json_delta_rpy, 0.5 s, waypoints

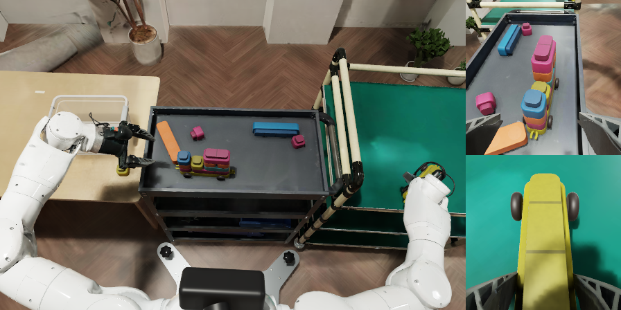R 477 -688 98, 44 -43 -79, -71 -71 0, 42. L 470 243 298, 16 -77 -62, -98 -17 -4, 67. Camera 8 -3 1199, 45 0 -89, 4 -100 3

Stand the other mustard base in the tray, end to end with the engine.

{"right": {"position": {"x": 5.7, "y": 117.4, "z": 142.9}, "rotation": {"roll": -1.5, "pitch": -1.4, "yaw": 32.9}, "grip": 0.00}, "left": {"position": {"x": 0.0, "y": 0.2, "z": -0.2}, "grip": 0.91}}
